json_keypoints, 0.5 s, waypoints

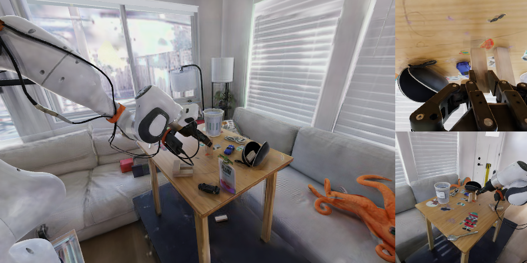R 609 -16 75, 68 -17 -72, 24 97 0, 24. Camera 124 -454 402, 64 66 -39, 71 -71 -2
{"arm": {"points": [528.1, 4.4, 160.4, 604.1, -37.5, 74.6, 614.8, 5.4, 74.5]}}

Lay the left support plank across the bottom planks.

{"arm": {"points": [536.1, 5.2, 192.6, 569.6, -25.2, 81.0, 567.7, -5.4, 76.9]}}
